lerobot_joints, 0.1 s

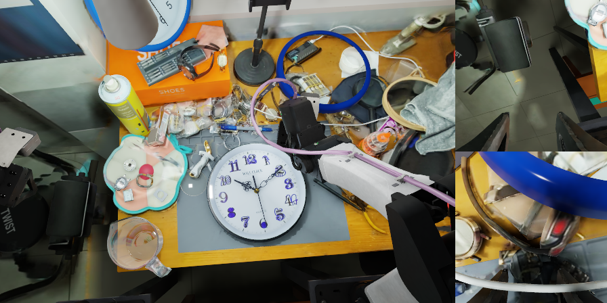R joints 19 108 53 -5 18 25, 406 -196 27, 56 -13 -82, -19 -98 2, 36. L joints 18 93 85 -82 0 39, 269 376 188, -1 0 -100, -34 -94 0, 35. Camera 146 -1 760, 27 -2 -96, -8 -100 0
{"right_j1.pos": 19.4, "right_j2.pos": 108.4, "right_j3.pos": 53.4, "right_j4.pos": -4.6, "right_j5.pos": 17.6, "right_j6.pos": 25.4, "right_grip.pos": 40, "left_j1.pos": 18.4, "left_j2.pos": 93.2, "left_j3.pos": 84.6, "left_j4.pos": -81.9, "left_j5.pos": -0.3, "left_j6.pos": 38.5, "left_grip.pos": 39}

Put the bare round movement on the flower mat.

{"right_j1.pos": 19.1, "right_j2.pos": 111.4, "right_j3.pos": 54.5, "right_j4.pos": -2.5, "right_j5.pos": 16.1, "right_j6.pos": 24.9, "right_grip.pos": 40, "left_j1.pos": 18.4, "left_j2.pos": 93.2, "left_j3.pos": 84.6, "left_j4.pos": -81.9, "left_j5.pos": -0.3, "left_j6.pos": 38.5, "left_grip.pos": 39}
